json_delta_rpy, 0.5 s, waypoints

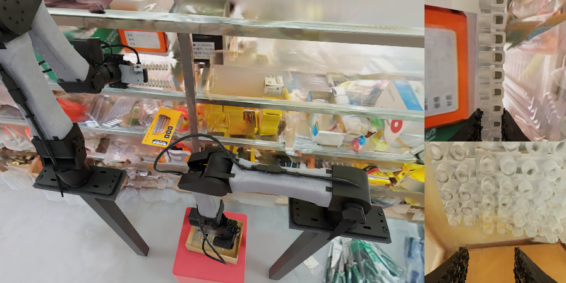R 30 -92 289, -5 -30 -95, 98 -18 0, 38. L 400 313 766, 89 -17 -42, -43 -5 -90, 16. Camera -243 -64 1243, 61 10 -78, 16 -99 0

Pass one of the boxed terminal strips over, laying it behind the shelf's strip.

{"right": {"position": {"x": 0.0, "y": -4.0, "z": 1.0}, "rotation": {"roll": -0.8, "pitch": 0.6, "yaw": -0.5}}, "left": {"position": {"x": 18.4, "y": -1.1, "z": 4.0}, "rotation": {"roll": -0.5, "pitch": -0.6, "yaw": 1.0}, "grip": 0.00}}
